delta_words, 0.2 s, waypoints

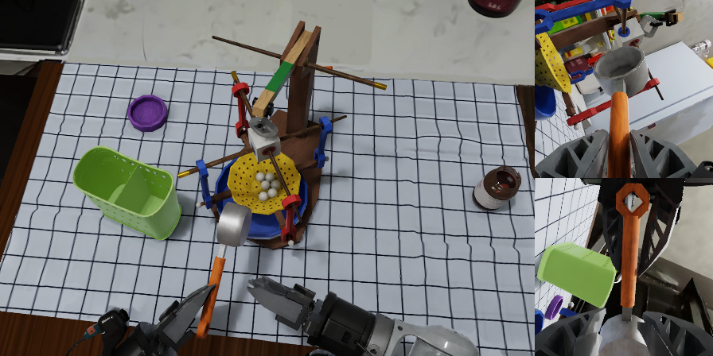R -12 658 148, -90 3 43, -18 -93 -32, 30. L -79 668 139, 71 -21 68, 12 -91 -40, 15. Camera 806, 0 91 42, 100 0 0

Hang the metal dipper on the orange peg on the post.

R left 7 near 3 tipaway 0 open 1 L away 1 tipaway 0 close 15
